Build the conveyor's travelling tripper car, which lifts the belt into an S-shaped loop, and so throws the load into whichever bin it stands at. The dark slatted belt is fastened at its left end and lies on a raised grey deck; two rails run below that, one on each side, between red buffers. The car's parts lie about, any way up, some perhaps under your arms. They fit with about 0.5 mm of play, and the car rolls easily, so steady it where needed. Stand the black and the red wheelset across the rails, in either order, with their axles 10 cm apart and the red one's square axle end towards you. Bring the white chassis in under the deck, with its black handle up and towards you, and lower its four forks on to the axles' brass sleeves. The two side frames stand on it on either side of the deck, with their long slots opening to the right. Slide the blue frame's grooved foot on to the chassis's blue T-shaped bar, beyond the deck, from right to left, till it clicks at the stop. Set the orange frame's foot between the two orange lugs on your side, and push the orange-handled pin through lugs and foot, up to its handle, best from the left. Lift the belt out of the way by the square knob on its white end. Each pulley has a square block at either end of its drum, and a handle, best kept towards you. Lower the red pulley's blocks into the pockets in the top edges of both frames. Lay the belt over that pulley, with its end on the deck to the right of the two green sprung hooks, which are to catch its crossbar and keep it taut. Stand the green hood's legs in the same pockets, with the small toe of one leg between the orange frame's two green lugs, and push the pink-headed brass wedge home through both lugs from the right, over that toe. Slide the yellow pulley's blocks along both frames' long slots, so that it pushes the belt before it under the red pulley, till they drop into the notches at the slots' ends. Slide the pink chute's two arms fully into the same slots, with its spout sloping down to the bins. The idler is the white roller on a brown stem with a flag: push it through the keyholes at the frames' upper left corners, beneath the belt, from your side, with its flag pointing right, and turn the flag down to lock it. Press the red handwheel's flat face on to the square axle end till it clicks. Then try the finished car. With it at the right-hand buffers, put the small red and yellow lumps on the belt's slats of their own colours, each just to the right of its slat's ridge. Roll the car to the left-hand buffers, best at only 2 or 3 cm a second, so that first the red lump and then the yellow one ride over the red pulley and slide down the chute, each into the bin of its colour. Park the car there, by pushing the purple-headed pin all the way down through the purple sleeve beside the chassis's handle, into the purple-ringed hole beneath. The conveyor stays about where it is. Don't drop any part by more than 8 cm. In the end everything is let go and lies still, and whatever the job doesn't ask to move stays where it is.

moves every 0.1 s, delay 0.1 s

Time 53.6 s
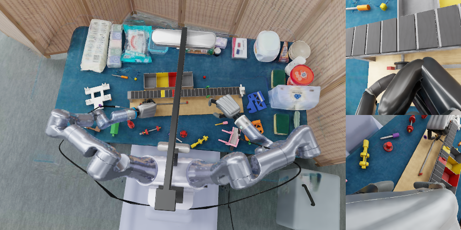C573 R554789346439579499453464580037e619710288 L468819360476583550596527502021e399721315

L507486469496513500500
L505491475498512501500
L504494474498512501505
L505494468497515501505
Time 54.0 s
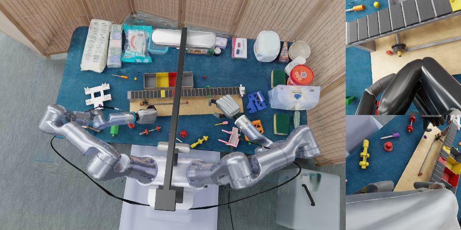C573 R554789346439579499453464580037e619710288 L470816349483585549595527485022e400713317

L503495476498512501500
L503497475498512500500
L504499468498515500500
L502499475498512500500
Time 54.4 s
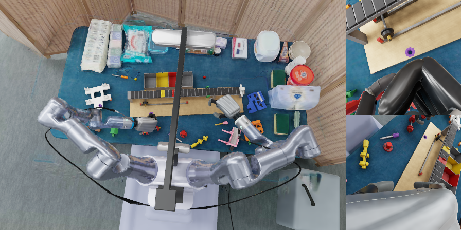C573 R554789346439579499453464580037e619710288 L471815337492587549590528465023e404708321

L500500477498513501500
L499501473499517501500
L495504474498519502500
L492505479498518503500
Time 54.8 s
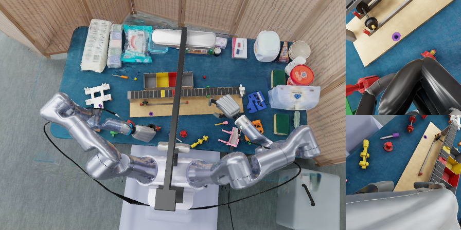C573 R554789346439579499453464580037e619710288 L470815328500588548581528448023e408706324

L491505486500519504500
L490505488499519504500
L490502493499519504500
L489500494499519504500
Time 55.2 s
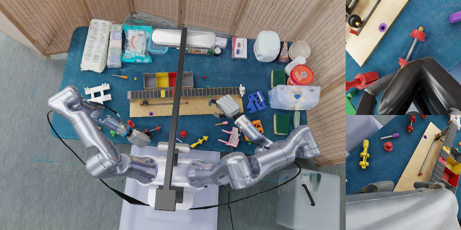C573 R554789346439579499453464580037e619710288 L465818321508589545560532426023e417703331

L490497497498519504500
L491496499498518504500
L496497501499511502500
L499501501499505501500
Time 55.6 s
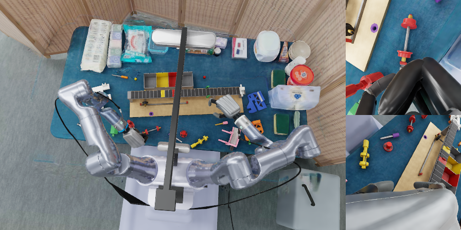C573 R554789346439579499453464580037e619710288 L462817321513591541540533414023e426702335

L500504502499504500500
L501506503500504500500e515506506
L500506502500504501500e517506506
L499506501499504501500
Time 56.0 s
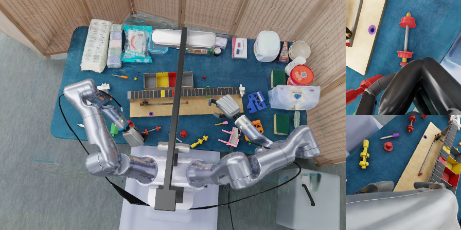C573 R554789346439579499453464580037e619710288 L462819322514591540536533413023e429703336

L500504502499503500500
hold
hold
L501499499
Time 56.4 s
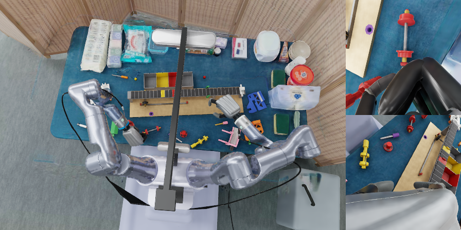C573 R554789346439579499453464580038e619710288 L461821323515591539533532411023e432705337

L501499499
L501499499
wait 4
L501505502
L502508504
L502508503
L502507503
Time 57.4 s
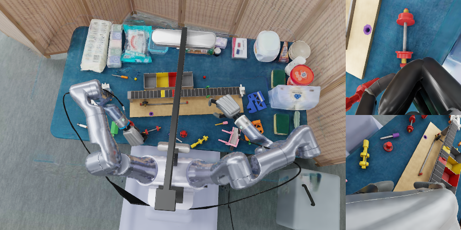C573 R554789346439579499453464580038e619710288 L462822323515591538532532411024e432707338

L502507503
L502507503
L502506502e507507502
L502506502500500500488e507506502
